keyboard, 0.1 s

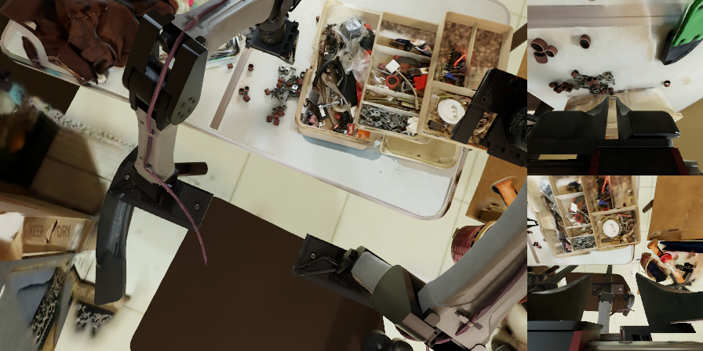R 338 537 140, 19 88 44, 92 -1 -38, 87. L 56 788 395, 7 100 5, 38 -7 92, 14. Camera 853, 0 99 15, 100 0 0

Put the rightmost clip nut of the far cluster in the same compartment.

L> x4
